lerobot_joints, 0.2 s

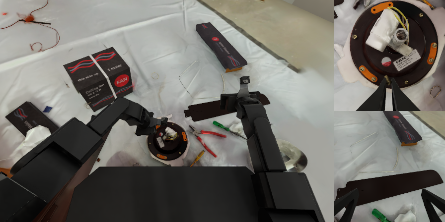R joints -5 9 -1 -86 -1 1 35, 598 -275 227, 82 -8 -56, 0 -99 14, 99. L joints 26 -16 -41 63 -3 -66 -32, 477 78 111, -6 -38 -92, -99 11 2, 8. Torso joints 329. Base. Camera 217 26 752, 50 -1 -87, 0 -100 1
{"right_j1.pos": -4.6, "right_j2.pos": 9.0, "right_j3.pos": -0.6, "right_j4.pos": -85.7, "right_j5.pos": -0.9, "right_j6.pos": 1.2, "right_j7.pos": 35.0, "right_grip.pos": 99, "left_j1.pos": 26.1, "left_j2.pos": -16.1, "left_j3.pos": -40.7, "left_j4.pos": 62.5, "left_j5.pos": -3.0, "left_j6.pos": -66.1, "left_j7.pos": -32.5, "left_grip.pos": 8, "t1.pos": 328.5, "forward.pos": 0.0, "left.pos": 0.0, "turn_left.pos": 0.0}

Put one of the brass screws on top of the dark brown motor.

{"right_j1.pos": -4.6, "right_j2.pos": 9.0, "right_j3.pos": -0.6, "right_j4.pos": -85.7, "right_j5.pos": -0.9, "right_j6.pos": 1.2, "right_j7.pos": 35.0, "right_grip.pos": 99, "left_j1.pos": 27.0, "left_j2.pos": -15.6, "left_j3.pos": -42.6, "left_j4.pos": 62.0, "left_j5.pos": -5.0, "left_j6.pos": -66.2, "left_j7.pos": -30.0, "left_grip.pos": 2, "t1.pos": 328.5, "forward.pos": 0.0, "left.pos": 0.0, "turn_left.pos": 0.0}
